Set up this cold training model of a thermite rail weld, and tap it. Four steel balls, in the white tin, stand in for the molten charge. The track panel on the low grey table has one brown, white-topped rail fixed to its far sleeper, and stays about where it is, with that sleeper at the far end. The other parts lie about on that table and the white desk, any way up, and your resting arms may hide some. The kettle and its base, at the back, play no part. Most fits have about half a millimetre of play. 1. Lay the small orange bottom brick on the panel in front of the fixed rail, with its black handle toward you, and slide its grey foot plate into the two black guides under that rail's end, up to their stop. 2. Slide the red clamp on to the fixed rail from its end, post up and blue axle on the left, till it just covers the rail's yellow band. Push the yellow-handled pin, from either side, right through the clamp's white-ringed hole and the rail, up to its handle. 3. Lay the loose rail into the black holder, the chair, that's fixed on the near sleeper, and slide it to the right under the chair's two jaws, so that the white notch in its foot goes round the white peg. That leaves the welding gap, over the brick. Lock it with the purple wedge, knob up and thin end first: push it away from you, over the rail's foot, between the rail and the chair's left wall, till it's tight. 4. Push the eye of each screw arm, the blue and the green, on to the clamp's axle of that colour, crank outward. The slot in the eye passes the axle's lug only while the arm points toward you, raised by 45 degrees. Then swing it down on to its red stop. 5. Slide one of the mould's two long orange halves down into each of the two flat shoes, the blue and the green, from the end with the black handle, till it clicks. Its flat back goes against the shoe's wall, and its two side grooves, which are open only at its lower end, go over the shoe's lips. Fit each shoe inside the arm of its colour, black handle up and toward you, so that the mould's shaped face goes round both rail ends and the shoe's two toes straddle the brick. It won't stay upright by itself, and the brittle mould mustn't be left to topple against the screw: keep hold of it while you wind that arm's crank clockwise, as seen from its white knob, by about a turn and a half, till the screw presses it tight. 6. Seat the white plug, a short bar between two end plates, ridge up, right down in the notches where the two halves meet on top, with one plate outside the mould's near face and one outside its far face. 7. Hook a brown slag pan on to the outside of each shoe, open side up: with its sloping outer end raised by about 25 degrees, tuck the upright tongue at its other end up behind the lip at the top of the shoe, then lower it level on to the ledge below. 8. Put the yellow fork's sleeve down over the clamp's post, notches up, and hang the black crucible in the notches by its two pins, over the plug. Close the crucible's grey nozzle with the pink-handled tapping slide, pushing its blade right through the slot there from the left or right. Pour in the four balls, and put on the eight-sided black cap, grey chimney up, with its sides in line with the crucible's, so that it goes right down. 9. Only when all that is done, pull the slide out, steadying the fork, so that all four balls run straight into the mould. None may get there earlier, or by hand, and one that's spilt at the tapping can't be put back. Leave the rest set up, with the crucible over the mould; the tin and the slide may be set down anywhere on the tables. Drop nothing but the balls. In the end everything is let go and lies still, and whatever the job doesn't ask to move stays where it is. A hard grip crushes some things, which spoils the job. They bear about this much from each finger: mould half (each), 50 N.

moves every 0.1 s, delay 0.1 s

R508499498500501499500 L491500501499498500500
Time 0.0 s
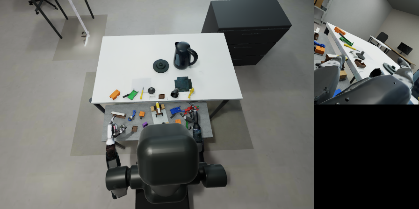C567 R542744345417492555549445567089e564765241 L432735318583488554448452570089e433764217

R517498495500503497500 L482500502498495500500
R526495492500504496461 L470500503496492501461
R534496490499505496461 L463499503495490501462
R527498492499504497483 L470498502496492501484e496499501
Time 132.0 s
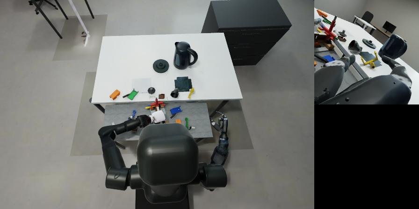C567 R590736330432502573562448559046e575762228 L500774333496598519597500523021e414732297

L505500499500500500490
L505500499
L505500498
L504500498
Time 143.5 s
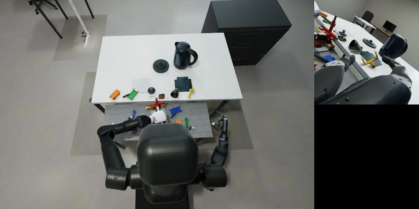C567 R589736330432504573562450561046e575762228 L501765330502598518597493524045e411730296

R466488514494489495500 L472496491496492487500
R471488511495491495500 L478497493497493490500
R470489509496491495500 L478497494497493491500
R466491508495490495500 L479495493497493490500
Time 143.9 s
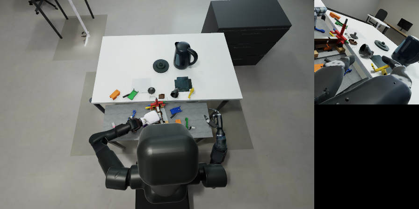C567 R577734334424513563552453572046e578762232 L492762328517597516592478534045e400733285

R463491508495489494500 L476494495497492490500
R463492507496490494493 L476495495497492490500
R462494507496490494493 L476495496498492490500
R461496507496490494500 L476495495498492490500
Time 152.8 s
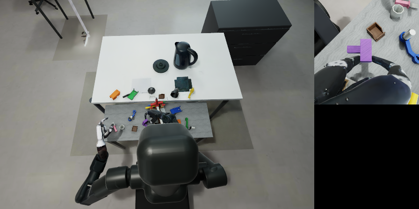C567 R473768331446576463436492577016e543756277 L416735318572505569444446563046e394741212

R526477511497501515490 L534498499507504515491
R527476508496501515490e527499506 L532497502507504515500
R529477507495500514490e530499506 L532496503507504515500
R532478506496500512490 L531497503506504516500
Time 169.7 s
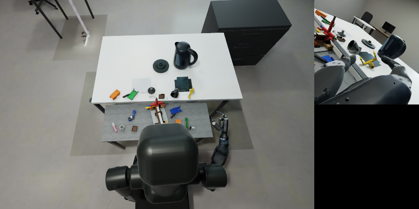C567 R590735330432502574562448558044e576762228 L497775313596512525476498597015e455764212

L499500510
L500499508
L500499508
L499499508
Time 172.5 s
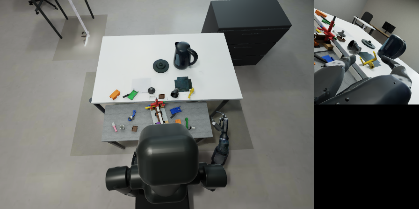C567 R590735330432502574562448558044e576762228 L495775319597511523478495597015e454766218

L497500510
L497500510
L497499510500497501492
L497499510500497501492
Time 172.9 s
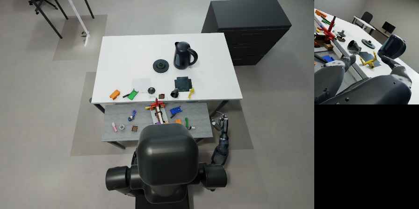C567 R590735330432502574562448558044e576762228 L495775319597511523478494597015e453766218

L497499510
L497500510
L497500510
L497500510
L497500510
L497499510
L497500510
L498500505500499500492
L500500500500500500492
L500500500500500500537
L500500500500500500537
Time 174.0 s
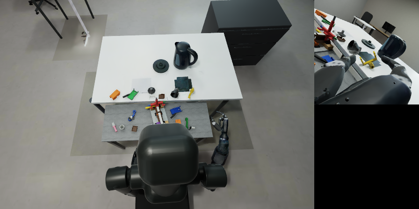C567 R590735330432502574562448558044e576762228 L495775319597512522478494597016e453766218

L500500500500499500523
L501500499500499500506
hold
hold
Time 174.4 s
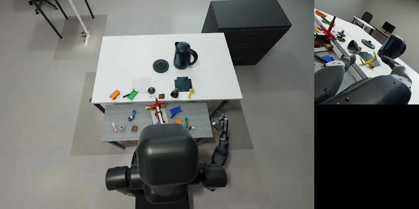C567 R590735330432502574562448558044e576762228 L495775319597512523477494597039e453766218

L497500498
L495500497
L491500495
L490499494
L491500495
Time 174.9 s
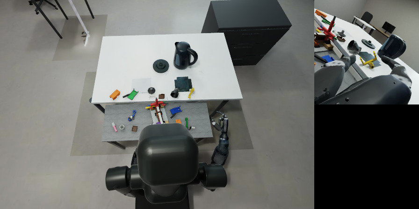C567 R590735330432502574562448558044e576762228 L494774318596511524477494597039e453766217

L492500496
L493499496
L491499495
L491499495
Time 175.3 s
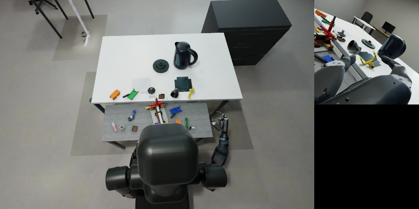C567 R590735330432502574562448558044e576762228 L491774317596512524477495597039e451765216

L491499495
L494499496
L497500498
L498500498
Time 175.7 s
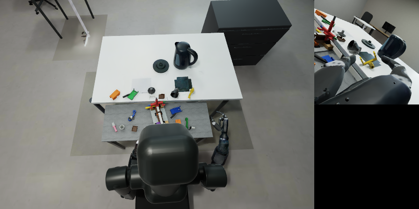C567 R590735330432502574562448558044e576762228 L489774316596512524477495597039e449765214

L499499499
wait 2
L497495499501504507500
L495490499502507513500
L491487501503507517500
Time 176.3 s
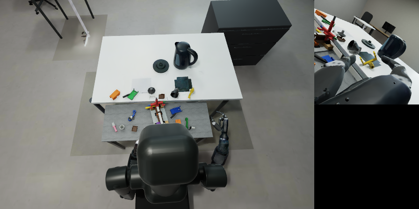C567 R590735330432502574562448558044e576762228 L488773315596517521480494598039e447765215

L490485503504507517500
L489486504504506517500
L488488505504505518500
L487489507504505518511e492502515
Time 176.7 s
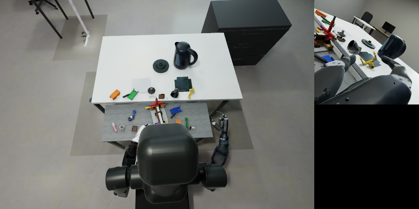C567 R590735330432502574562448558044e576762228 L484770315591540514490488599039e438765218

L488490508505505518511e498503516
L487492512505503517507
L490494512505503516500
L490497512505505517500e496502521
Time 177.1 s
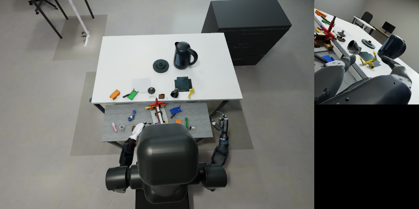C567 R590735330432502574562448558045e576762228 L479768317579561510500483599047e434765224

L492500511504506517500e501502522
L491500514503505516500
L492499515503506516500
L490501515503506518500e499501527
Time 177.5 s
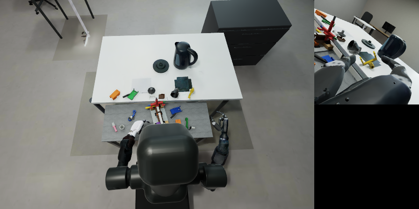C567 R590735330432502574562448558045e576762228 L475769321562578506512482598047e432766232

L487502516502505518500e504501525
L486502517501503516500
L484502519500502517500
L480503519499501518500e500498528
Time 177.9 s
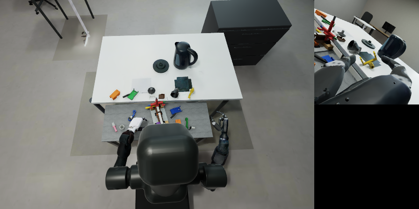C567 R590735330432502574562448558045e576762228 L469771325541591503522487597047e430765241

L477503520499500519500e502498527
L474503521499497517500
L473503522499496516500
L471506521500495516500
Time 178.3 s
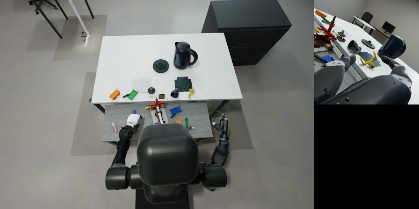C567 R590735330432502574562448558045e576762228 L459774332517599500522496597047e428764250

L470508520500495516500
L481506513499497511500e505499510
L484507510499497509500e508501506
L484508510500496509500
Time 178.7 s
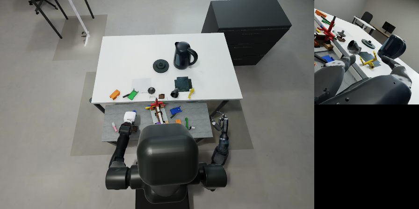C567 R590735330432502574562448558045e576762228 L448777337497600499516501599047e426763255

L485510510500496508500
L489508509500498506500
L492507506500499505500
L494505505500499505500e506501501
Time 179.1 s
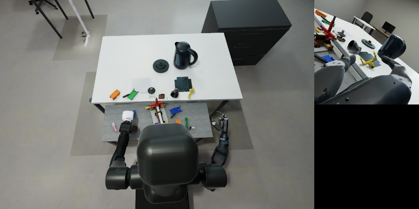C567 R590735330432502574562448558045e576762228 L442780340487599497511504599047e427763256

L495505504500499505500e508502501
L497504504500499503500
L497504504500499502500
L496504504501499503500
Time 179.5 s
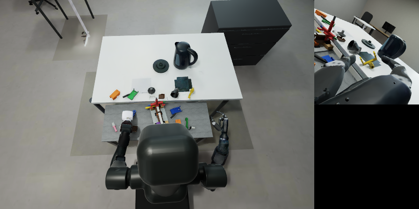C567 R590735330432502574562448558045e576762228 L439783341481598496509505599047e428763256

L496504504501500503500
L499503503
hold
hold
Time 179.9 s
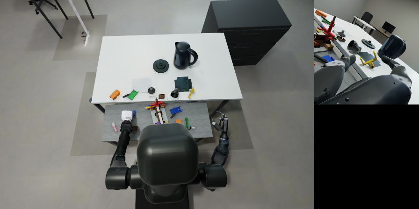C567 R590735330432502574562448558045e576762228 L437784342478598497508505600047e428763256

L502499501
L502499501
hold
L501506501
L502513501
L501517499
L501517497
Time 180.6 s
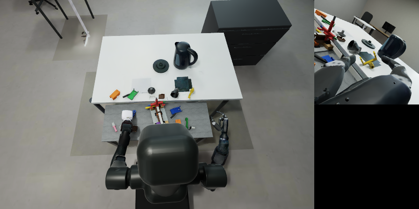C567 R590735330432502574562448558045e576762228 L437786343477597498509504600047e428763256

L498514496
L497512497
L497507498
L497503498
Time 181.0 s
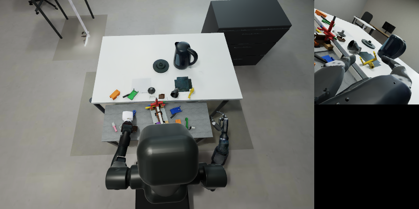C567 R590735330432502574562448558045e576762228 L437790342477597498509504599048e429764254

L498500499500499500460e505502498
L498500499500499500460e506502499
L500500499500499499472
L500500499500499500476
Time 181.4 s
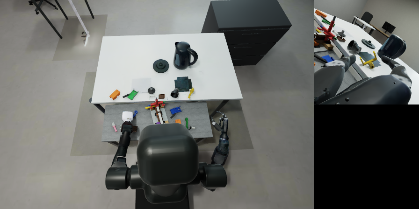C567 R590735330432502574562448558045e576762228 L436790342477597498509505599030e430764254

L500501499500499500476
L500501499499500499476
hold
hold
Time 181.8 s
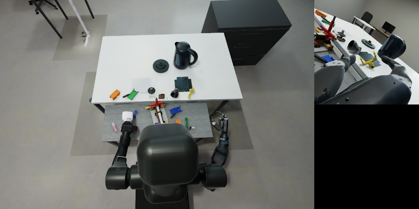C567 R590735330432502574562448558045e576762228 L436790342477597498509505600030e430764254

L500495500
L500491501
L500487501
L500483502
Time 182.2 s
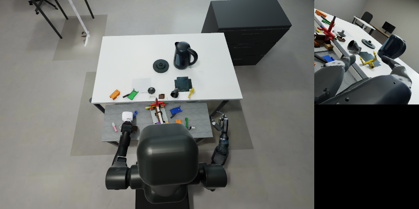C567 R590735330432502574562448558045e576762228 L436789341477597496508506599030e430764254

L501478503
L500476503
L499482504
L499490504
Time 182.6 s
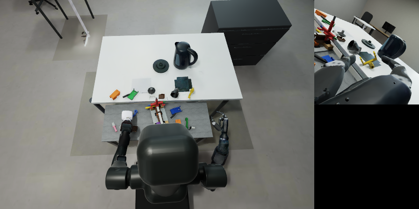C567 R590735330432502574562448558045e576762228 L437783342478597496508506599030e429763256

L499497502
L499498501
L499498501
L499498501
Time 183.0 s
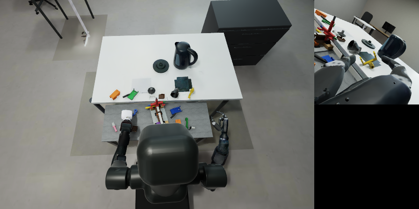C567 R590735330432502574562448558045e576762228 L437782342478597497509505599030e429763257

hold
hold
hold
hold
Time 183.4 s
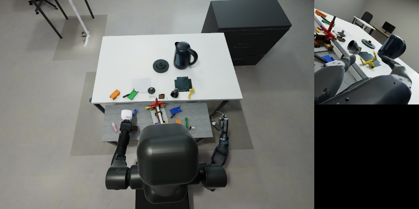C567 R590735330432502574562448558045e576762228 L437782342478597497509505599030e428763257

hold
L497495499501507498490
L495490498502515496490
L488485496504516496490
L488486493503516496490
L495485489501516494490
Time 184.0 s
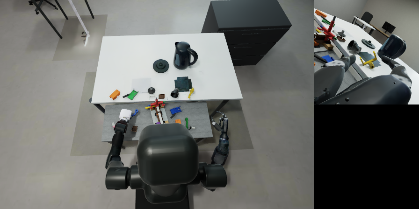C567 R590735330432502574562448558045e576762228 L437778342484599503526502597030e420761256

L499483487499515493490e457478496
L503481485499514492490e457476497
L503481483498514493490
L510479482497514491490
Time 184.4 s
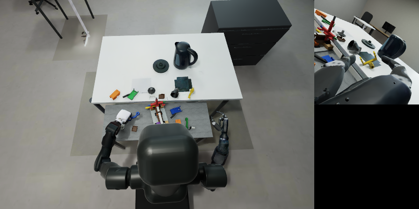C567 R590735330432502574562448558045e576762228 L439770335499600504549497587030e405753253

L514478482496513490490
L515475483495511489490e475478505
L516475482494510488490e475477505
L515475482493509488490
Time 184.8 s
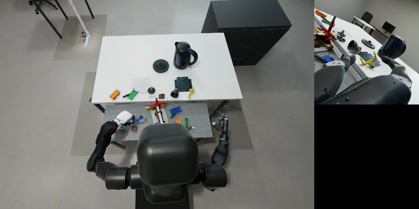C567 R590735330432502574562448558045e576762228 L447761327517598496564492577030e397747254

L518475483492507487490
L519474485491505486490
L519474486491504485490e494492507
L518474490490502485490e495492507
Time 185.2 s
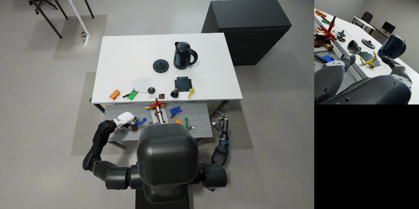C567 R590735330432502574562448558045e576762228 L454752321533593484570487571030e393743255

L516475492489500486490
L516477494489499486490
L516478496489498486490
L515479500488496486490
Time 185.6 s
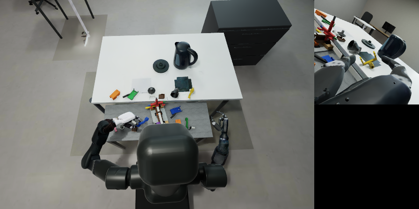C567 R590735330432502574562448558045e576762228 L461740317554579470567482572030e392741258

L514480502487495486490
L512484506488494486490
L511486508488493487490
L509490511487491487490e505504501
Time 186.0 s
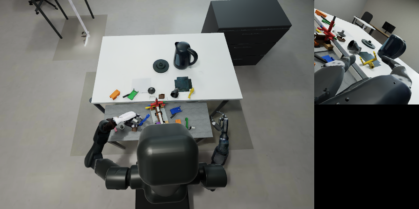C567 R590735330432502574562448558045e576762228 L465733317569562462559483579030e395743260

L507492512487490488490e503503499
L504499513486490490490
L503502514486490490490
L503505515485489490490
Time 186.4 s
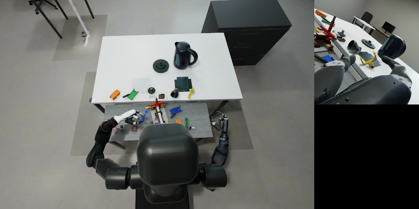C567 R590735330432502574562448558045e576762228 L468730322582543463546488588030e396744260

L501508515485488491490e471472498
L497517514484489496490
L497517515485490496490
L499518515484490495490
